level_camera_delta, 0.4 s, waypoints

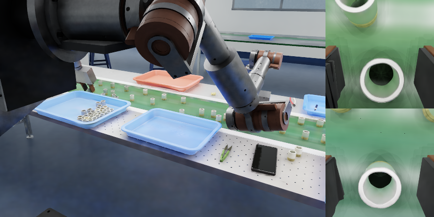R 343 448 981, 10 97 24, 90 1 -43, 45. L -415 456 1438, 20 91 37, 88 0 -47, 44. Camera 478, 0 37 93, 100 0 0

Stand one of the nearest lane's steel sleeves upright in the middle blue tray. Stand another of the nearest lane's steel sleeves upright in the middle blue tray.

R500503500500500500469 L501503501500500500470
